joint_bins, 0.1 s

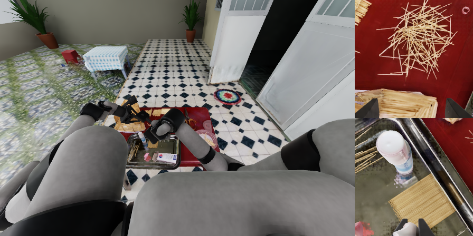R joints -1 -4 -56 -120 3 88 4, 391 187 116, 33 48 -81, 82 -57 0, 7. L joints 3 54 11 -113 8 26 -73, 521 286 106, 29 -60 -75, -90 -43 0, 44. Torso joints 346. Base. Camera 65 61 580, 69 -1 -72, -1 -100 0

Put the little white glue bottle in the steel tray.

131 124 121 133 127 127 130 5 128 128 128 128 128 128 128 126 128 128 128 128
